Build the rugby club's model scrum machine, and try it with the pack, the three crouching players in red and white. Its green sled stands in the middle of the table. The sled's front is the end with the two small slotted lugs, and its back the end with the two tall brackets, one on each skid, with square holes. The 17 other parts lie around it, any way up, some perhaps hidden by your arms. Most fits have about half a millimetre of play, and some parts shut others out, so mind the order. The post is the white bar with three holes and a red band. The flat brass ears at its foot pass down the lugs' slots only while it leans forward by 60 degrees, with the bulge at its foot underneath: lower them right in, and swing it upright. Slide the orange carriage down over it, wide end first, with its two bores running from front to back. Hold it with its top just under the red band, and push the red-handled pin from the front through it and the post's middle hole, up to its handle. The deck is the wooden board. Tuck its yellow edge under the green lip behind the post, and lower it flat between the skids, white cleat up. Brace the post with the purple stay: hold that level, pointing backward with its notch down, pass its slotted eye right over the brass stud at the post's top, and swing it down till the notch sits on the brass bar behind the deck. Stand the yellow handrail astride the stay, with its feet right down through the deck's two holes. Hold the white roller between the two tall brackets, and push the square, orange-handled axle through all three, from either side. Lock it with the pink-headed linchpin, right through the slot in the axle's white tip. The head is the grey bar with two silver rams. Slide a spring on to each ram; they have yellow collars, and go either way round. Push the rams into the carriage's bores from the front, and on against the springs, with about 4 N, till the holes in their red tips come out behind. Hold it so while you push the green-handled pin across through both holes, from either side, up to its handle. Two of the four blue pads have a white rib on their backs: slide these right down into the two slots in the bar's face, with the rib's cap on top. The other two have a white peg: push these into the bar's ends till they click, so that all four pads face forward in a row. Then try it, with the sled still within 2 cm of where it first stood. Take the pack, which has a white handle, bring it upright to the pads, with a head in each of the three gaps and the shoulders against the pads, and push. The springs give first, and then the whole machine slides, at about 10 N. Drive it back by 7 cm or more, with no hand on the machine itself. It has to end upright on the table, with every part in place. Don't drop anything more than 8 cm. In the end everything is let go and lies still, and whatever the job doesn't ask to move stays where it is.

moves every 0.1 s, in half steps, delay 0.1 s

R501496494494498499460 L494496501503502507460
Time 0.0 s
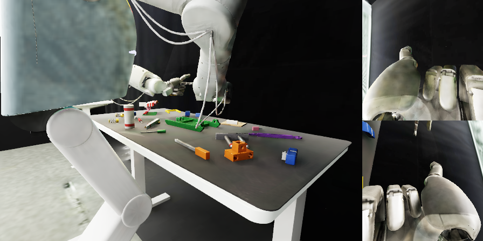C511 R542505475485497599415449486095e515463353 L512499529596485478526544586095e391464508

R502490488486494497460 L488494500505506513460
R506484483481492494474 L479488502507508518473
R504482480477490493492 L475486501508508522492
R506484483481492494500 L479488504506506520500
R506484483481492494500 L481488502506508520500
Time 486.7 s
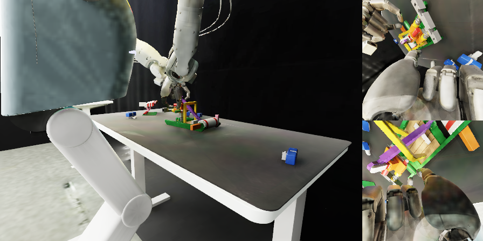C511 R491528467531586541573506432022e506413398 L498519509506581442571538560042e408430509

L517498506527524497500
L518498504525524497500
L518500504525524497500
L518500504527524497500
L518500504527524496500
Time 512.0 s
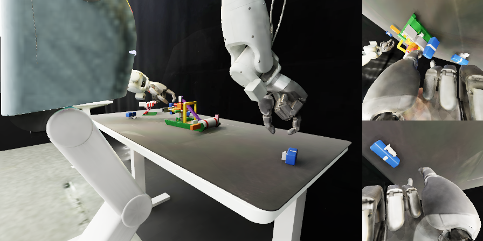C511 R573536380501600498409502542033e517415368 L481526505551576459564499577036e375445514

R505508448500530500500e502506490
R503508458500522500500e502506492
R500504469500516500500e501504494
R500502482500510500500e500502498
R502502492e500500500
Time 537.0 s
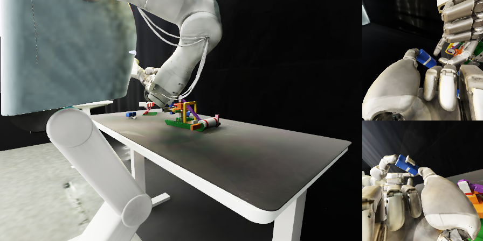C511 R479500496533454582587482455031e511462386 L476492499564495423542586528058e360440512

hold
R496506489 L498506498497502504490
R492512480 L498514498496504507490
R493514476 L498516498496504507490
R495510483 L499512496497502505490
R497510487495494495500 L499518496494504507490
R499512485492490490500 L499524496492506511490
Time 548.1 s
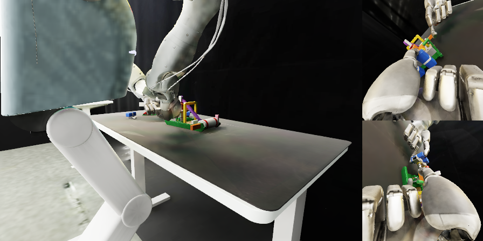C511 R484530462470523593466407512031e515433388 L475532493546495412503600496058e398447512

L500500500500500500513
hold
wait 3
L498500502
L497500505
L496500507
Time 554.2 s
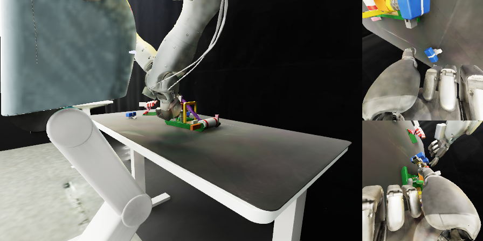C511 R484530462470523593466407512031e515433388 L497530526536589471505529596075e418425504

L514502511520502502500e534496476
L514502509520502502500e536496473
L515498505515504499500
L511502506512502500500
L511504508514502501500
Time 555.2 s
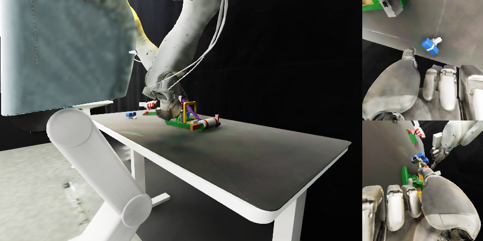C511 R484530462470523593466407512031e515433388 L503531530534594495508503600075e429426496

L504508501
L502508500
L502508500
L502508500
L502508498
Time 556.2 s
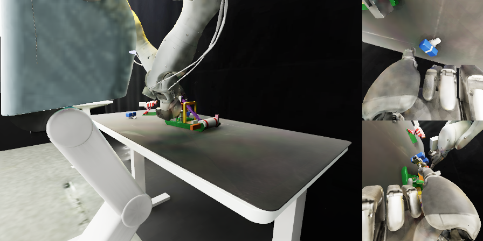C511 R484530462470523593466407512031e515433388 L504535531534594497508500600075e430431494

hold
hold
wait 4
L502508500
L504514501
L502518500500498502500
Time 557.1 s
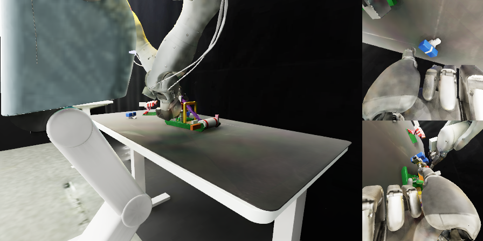C511 R484530462470523593466407512031e515433388 L504536531534594497508500600075e431432494

L502516500
L502514498
L502514498
L500510500
L500508500
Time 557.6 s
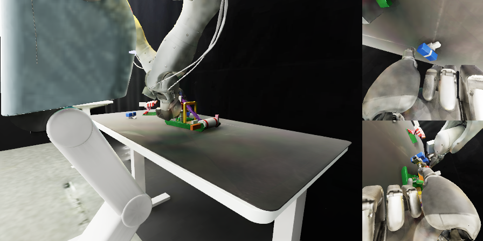C511 R484530462470523593466407512031e515433388 L505540531533594498508500600075e432436493

L502510500
L500510498
L500508498
L502508500
L500510498
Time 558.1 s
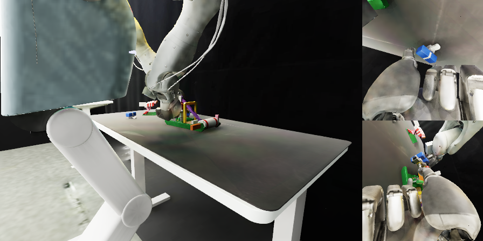C511 R484530462470523593466407512031e515433388 L505542531533594498508500600075e432438493

L500508498
L500508500
L500508500
L500508498
L502508498
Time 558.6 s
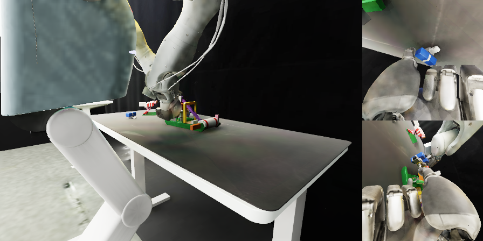C511 R484530462470523593466407512031e515433388 L505544531533594498508500600075e432440492

L502510498
L500506498
hold
hold
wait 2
L500500500500500502460
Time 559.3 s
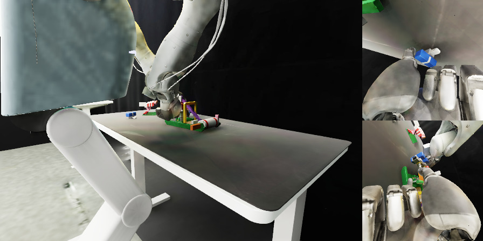C511 R484530462470523593466407512031e515433388 L506545531533594497508500600075e432442492

L500500500500500502460
L500500502500500500460
L500500502500500500460
L500500502500500500460
hold
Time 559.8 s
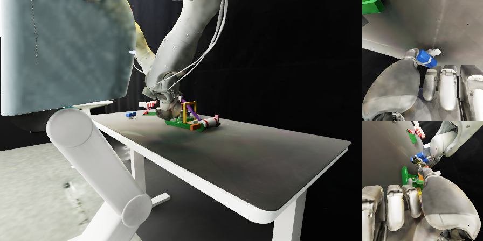C511 R484530462470523593466407512031e515433388 L506545531533594497508500600058e432441492

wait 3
R498500502502502502468 L498488498
R495502505501504506468 L498476498
R495502505500504508500 L500470502
R495502505500504508500e512528470 L498474500
R491506512501510516500e514544464 L498480498491494496490
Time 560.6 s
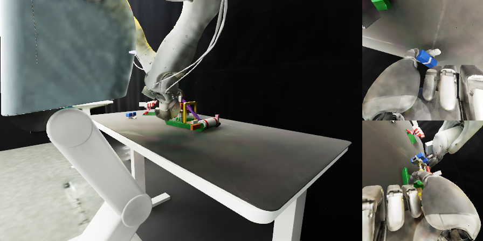C511 R483530463471522593470405512000e516435387 L505541531533594497508501600058e432437493

R488510516501516525500 L499484496479488492490
R489506514501512516500 L498488498483492492490
R489508514501512516500 L498492498481492492490
R484510519501516525500e500546480 L497492493473488490490
R487506514500510518500e503542476 L496494497483492492490
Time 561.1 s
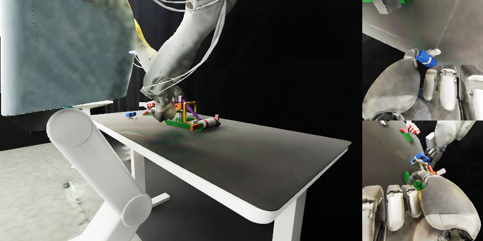C511 R479532468480516597492401514000e517444382 L505537529541590482499520598058e427434497

R492508511501512516500 L498494498483492492490
R488508518501516523500 L500494492476488489490
R489506514502510519500 L497496495481490492490
R488504516502510519500 L497496495481492492490
R485506521501516525500e491538492 L497494493475490491490
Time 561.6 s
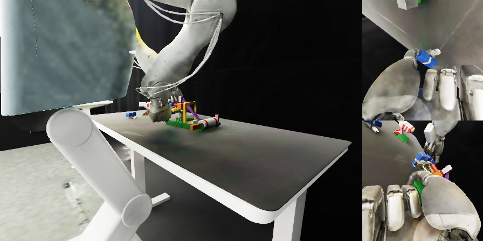C511 R477534471487512598508401513000e516452380 L505536528549583472494535593058e422434501

R488506516500512518500e494534491 L497496495481490492490
R493508513499510514500 L499496496483492492490
R494506521500512518500 L499494494479490492490
R491506523502510519500 L497494495481490492490
R493504523502504509500 L497498495483492492490
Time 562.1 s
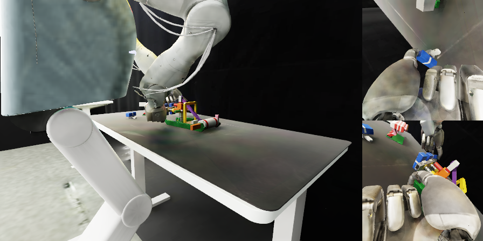C511 R475536477497510599528405511000e514459381 L504534526558571461489554583058e417436505

R497502526 L499498496483492492490
R496502528 L499496496483492494490
R497504522 L499496496487494495490
R498502510e496512499 L497496493481492492490
Re498512491 L496496491472488488490
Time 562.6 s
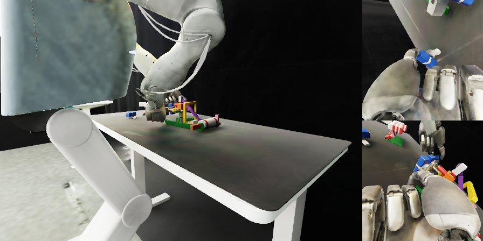C511 R474536483497509600529405510000e512461384 L504533525566560455487568572058e412438507

L495496493470486488490
L496494491470484488490
L496494491470484488490
L496496491470486488490
L496496491470486488490
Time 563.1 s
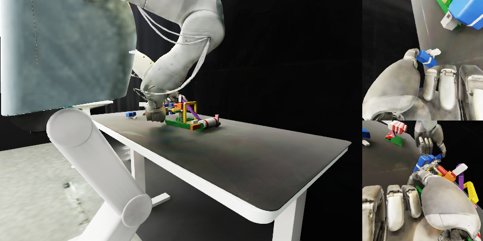C511 R474536483497510599529405510000e512462383 L503531522578538451488587548058e406442510

L496496491470486488490
L496496491470486488490
L494496491470486488490
L494496491470486488490
Re498512491 L496498491470486488490
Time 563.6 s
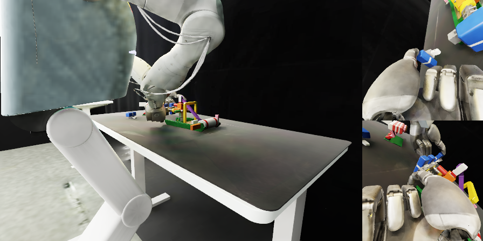C511 R474536483497510600529405510000e512462383 L502530520587516454493597522058e401447511

Re498512489 L497500495483492492490
L497500495485492493490
L497496493479490492490
L495500493481492494490
L497502495491496496490
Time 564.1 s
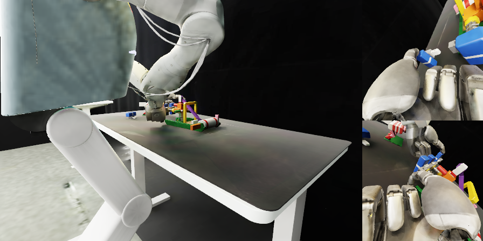C511 R474536483497510599529405510000e512463382 L501529519592501460500600502058e398451511

L495504495
L497502495
L497504493
Re498512491 L495504493498498500490
Re498512491 L495504495
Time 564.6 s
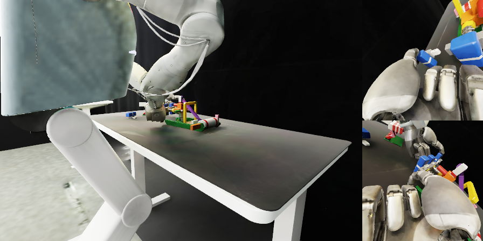C511 R474536483497509600529405510000e512463381 L500530517592498462502600499058e396452511

L496504497
L497504495
L495504495
L497502495498500500490
hold
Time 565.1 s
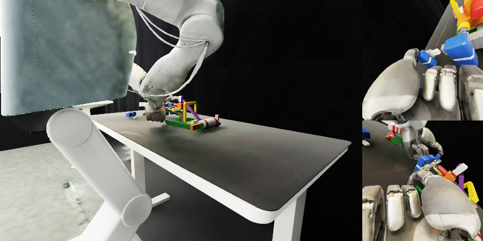C511 R474536483497510600529405510000e512464380 L499531516593498462502600498058e396452511

hold
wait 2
R502500502 L496500497
R503500505 L495500495
R505500507498502500500 L495500495
R505500507 L497500495500500498490
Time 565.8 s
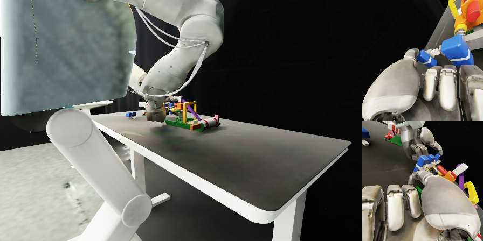C511 R474536483497510599529405510000e512465381 L498531515593497462502600498058e395452512

R503500507 L496500497
R501500504
hold
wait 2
L498500498
L495500495
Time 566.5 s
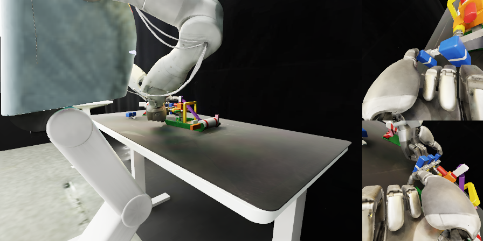C511 R475536484498510599529405511000e511465381 L498531514593496462503600498058e394452512

L493502494
L495500495
L497500495
L495500495
L493500494
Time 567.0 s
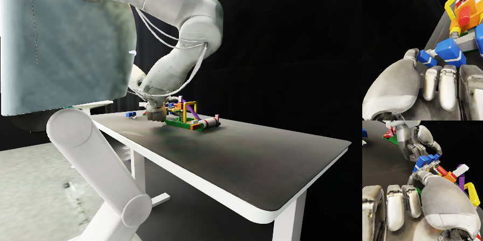C511 R475536484498510599529405511000e511465381 L496531513593497462503600498058e393452512

L495500495
L497500495
L495500493
L493500492
L495500495
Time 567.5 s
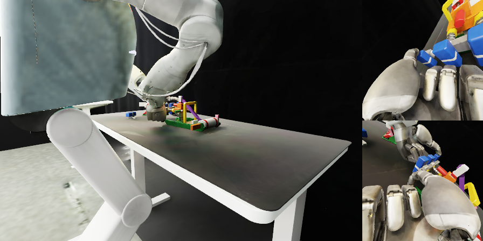C511 R475536484498510599529405511000e511465381 L495531512593496462503600498058e392451512

L495500497
L495500495
L495500495
L495500495
L495500495
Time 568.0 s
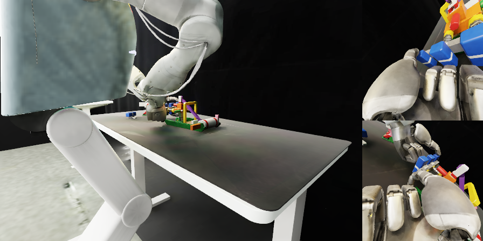C511 R475536484498510599529405511000e511465381 L493531510593496462503600498058e391451513

L495500495
L493500494
L495500495
L497500495
L499500496
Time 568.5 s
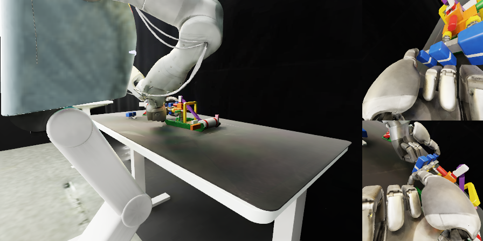C511 R475536484498510599529405511000e511465381 L492531510593496463503600498058e390450513

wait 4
L500500500
hold
hold
hold
L500500500500500500517
L500500500500500500517
L500500500500500500515
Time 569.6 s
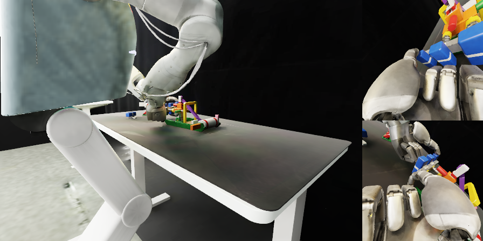C511 R475536484498511599529405511000e511465381 L492531509593497462503600498066e390450513

hold
hold
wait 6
L498500502
L495500503
L493500503
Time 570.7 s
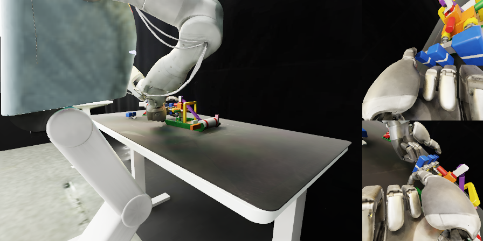C511 R475536484498511599529405511000e511465381 L492531510593497462503600498068e389450513

L491500502
L491500504
L493500503
L494498501
L493498503
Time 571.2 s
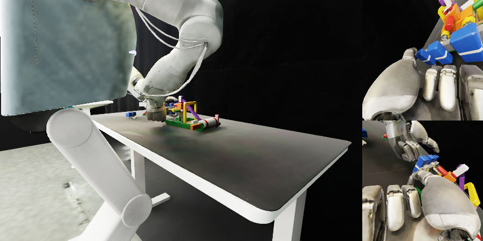C511 R475536484498511599529405511000e511465381 L490531510593497463503600498068e388450513

L493500505
L493500503
L493500503
L493500503
L491500502
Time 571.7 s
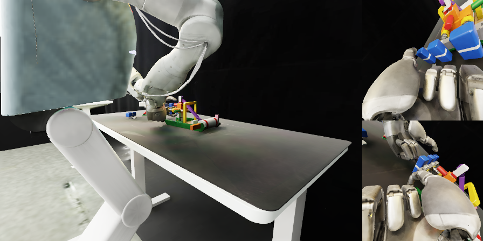C511 R475536484498511599529405511000e511465381 L488531511593497463503600498068e387450513

L491500502
L491500504
L493500503
L496500501
hold
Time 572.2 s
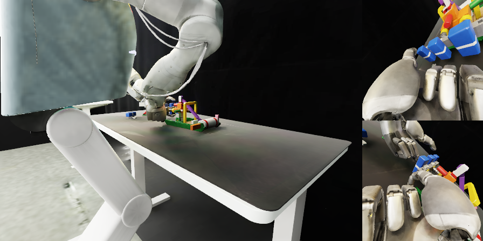C511 R475536484498511599529405511000e512465381 L487531512593497463503600498068e385449514

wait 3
R499498487 L489496504500500500507
R499496477 L480490508500500500507
R499496473 L475490511
R499494477 L478490510
R501486484 L482492507502502500500
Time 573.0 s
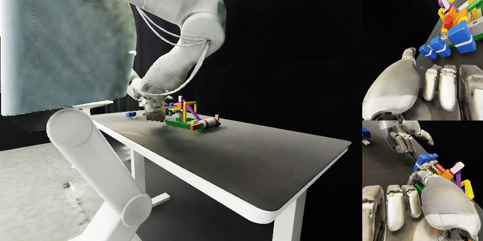C511 R474535480498511599529405511000e513464378 L483530513593497463503600498074e382447514

R504476491 L487494505506502501500
R504474493 L487494503508504500500
R504474493e506498479 L487492505508504500500
R504474493e505500477 L487492505506504501500
R504474491 L487494505508504502500
